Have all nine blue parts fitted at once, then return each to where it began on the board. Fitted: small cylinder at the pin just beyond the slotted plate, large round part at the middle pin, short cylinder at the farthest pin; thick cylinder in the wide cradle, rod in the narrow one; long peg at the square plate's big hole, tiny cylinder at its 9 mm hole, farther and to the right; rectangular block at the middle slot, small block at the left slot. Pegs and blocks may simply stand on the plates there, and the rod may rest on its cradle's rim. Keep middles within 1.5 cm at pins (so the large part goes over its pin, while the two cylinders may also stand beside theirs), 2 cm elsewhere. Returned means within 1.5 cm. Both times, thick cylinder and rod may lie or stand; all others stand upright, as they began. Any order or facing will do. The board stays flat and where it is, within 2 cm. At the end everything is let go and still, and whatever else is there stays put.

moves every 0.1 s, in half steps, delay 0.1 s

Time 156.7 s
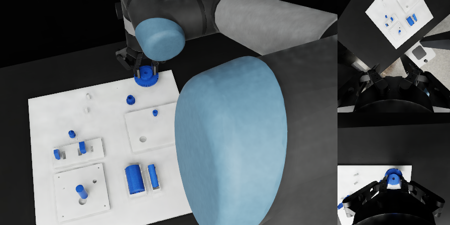C560 R485674384500600500597500526031 L427612276498600500590501456085

R496500498
R496500498
R496502498
R496502498
R496502498
R496502498
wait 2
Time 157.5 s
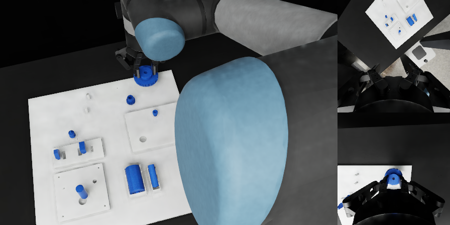C560 R485674384500600500597500525031 L427612276498600500590501456085

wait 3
R499518502
R501550503
R501568503
R502562501
R503546499
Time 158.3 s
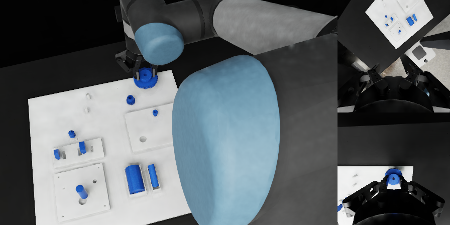C560 R484678384500600500597500526031 L427612276498600500590501456085

R501528498
R501516498
R503508499
hold
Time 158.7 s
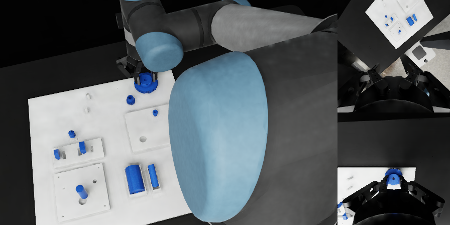C560 R484682384500600500597500526031 L427612276498600500590501456085

hold
hold
R501498498500500500514
R501498498500500500511
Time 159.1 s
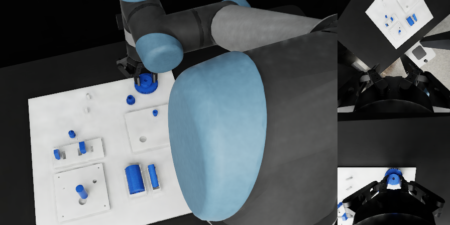C560 R485683384500600500597500526031 L427612276498600500590501456085

R501498498500500500511
R500498500500500500511
R500498500500500500511
hold
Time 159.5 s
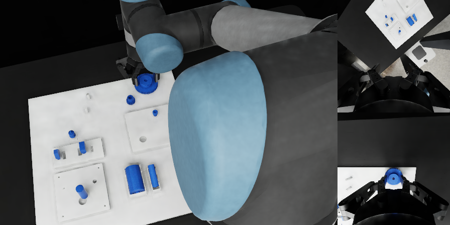C560 R485683384500600500597500526043 L427612276498600500590501456085

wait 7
R502486501
R502474501
R500462500
R500466500
R500474500
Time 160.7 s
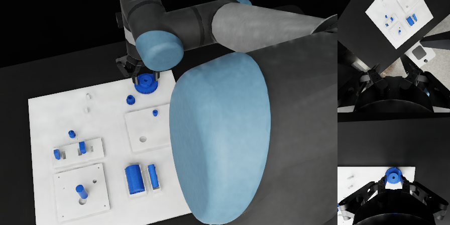C560 R485681384500600500597500526042 L427612276498600500590501456085

R500482500
R500490500
R499494502
hold
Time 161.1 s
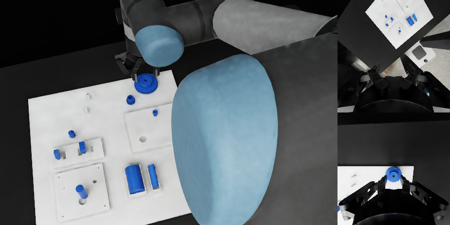C560 R485678384500600500597500526042 L427612276498600500590501456085

hold
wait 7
R472500480
R403494429
R318484355
